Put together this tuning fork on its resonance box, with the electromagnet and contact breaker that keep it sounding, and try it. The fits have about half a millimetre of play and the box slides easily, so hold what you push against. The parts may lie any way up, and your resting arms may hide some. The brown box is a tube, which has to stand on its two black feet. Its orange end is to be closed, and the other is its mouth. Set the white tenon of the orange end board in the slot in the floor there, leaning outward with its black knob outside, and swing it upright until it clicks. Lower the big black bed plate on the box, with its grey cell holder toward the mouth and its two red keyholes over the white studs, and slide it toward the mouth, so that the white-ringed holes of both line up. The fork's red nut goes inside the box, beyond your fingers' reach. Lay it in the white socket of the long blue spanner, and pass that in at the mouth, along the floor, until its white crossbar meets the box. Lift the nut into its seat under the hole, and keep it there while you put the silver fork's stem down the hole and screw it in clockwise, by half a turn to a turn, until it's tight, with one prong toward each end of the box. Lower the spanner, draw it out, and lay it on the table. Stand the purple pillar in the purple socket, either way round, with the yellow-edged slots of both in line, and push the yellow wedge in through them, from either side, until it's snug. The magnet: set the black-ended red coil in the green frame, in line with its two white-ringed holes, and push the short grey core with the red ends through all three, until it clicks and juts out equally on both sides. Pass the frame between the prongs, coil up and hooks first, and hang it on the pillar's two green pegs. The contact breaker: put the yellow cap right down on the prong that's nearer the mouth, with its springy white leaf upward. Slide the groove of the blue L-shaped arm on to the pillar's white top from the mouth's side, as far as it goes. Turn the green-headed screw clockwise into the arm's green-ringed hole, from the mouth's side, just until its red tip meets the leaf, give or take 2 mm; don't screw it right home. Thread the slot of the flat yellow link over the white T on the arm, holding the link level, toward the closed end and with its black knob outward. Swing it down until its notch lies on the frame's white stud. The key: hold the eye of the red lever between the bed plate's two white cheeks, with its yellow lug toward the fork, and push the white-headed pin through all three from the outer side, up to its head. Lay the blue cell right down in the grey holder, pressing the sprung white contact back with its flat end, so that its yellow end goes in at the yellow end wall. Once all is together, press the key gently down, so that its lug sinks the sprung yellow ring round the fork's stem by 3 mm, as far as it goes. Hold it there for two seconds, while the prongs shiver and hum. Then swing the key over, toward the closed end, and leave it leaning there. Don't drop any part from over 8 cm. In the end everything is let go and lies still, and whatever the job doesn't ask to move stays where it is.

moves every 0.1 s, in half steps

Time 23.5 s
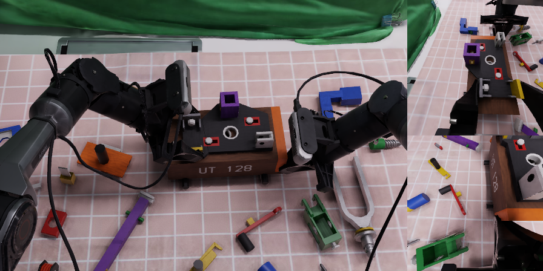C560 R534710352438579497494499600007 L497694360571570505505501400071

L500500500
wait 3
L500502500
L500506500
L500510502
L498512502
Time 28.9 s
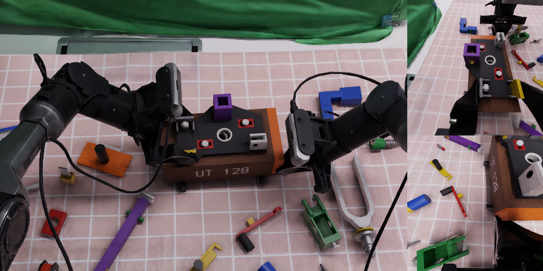C560 R532710351438578496492499600007 L494694359572569505506500400071

R506502504 L496502502
R506502504 L494502502
R506502504 L492502503
R506502504 L488502503
R506502504 L486502503
R506502504 L486502503
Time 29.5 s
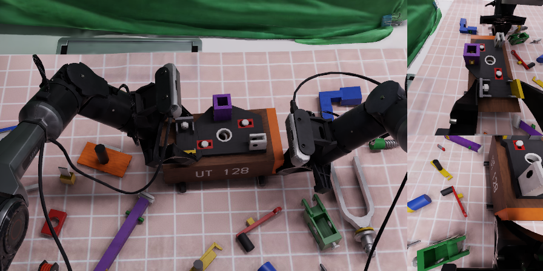C560 R532710351438578496492499600007 L494694358573568505506500400071

R506502504 L486502503
R506502506 L486502503
R506502506 L488502503
R506504506 L488502503
R506504506 L488502505
R508504505 L488502505
R508504505 L488502505
R506502504 L492502503
R504502504 L496502500
R504502504500502498495 L498502498
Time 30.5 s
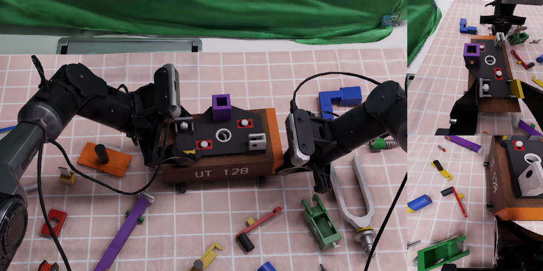C560 R532710351438578495492499600007 L494694358573568505506500400071

R502502502 L500502498
R504502504 L504502498
R504502504 L508502497
R504502504 L508502497
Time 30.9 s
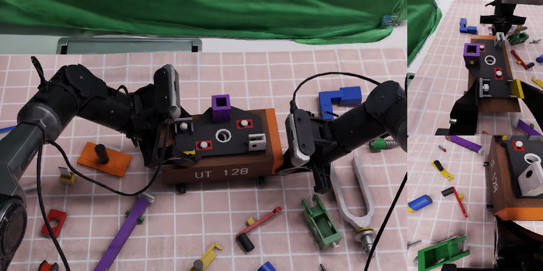C560 R532710351438578495492499600007 L494694358573568505507500400071

R504502504 L510502497500498500500
R504502504 L510502497
R502502504 L510504497
L510502497
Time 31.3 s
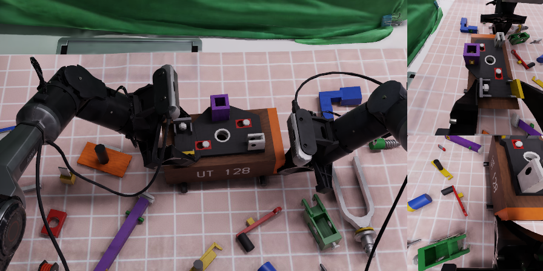C560 R533710351438578496492499600007 L493694358573569506508500400071

L512502497
R496500500 L514502497
R496500498 L514502497
R494500498 L510502499
R496500498 L508502499
R496500498 L508502497
R496500498 L508502497
R496500498 L506502498
R494500498 L506500498
R494502498 L506502498
R494500498 L506500498
R494500498 L504500498
R496500498 L504502498
L504502498
R498500500500500502515 L502500500498500500504
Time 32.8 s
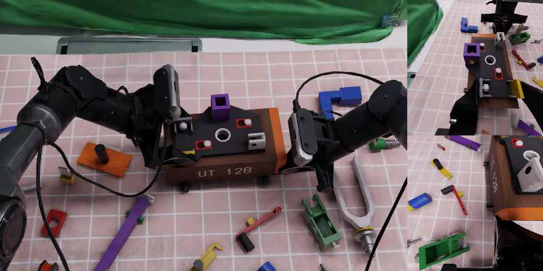C560 R533710351438579496493500600008 L494694358572569506508501400071

R498500500500500502515 L498498500
R498500498500498502510 L494498502500502502500
R495500492502492502500 L488498505
R508488493502494502500 L486498503
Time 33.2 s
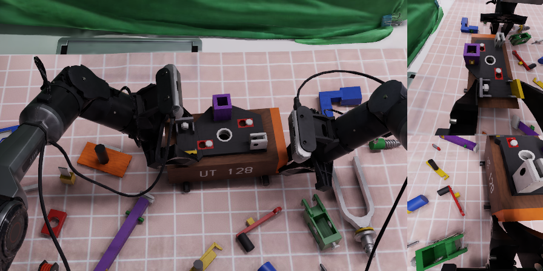C560 R534710352439579498496499600020 L494694358572569507509501400071

R518476493502494500500 L486498503
R523468492 L486498503
R532464494 L486498503
R538466495500498498500 L486498503
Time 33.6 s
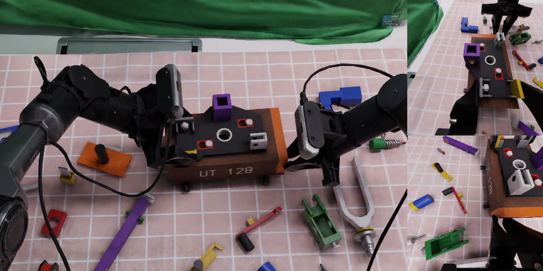C560 R536704352438578499494498600020 L494694358572569507508501400071

R538466497 L486498503
R536458497504502496500 L488498499502498502500
R534450498506504494500 L494498494502492500500
R534446496508506493500 L497500486500484500500
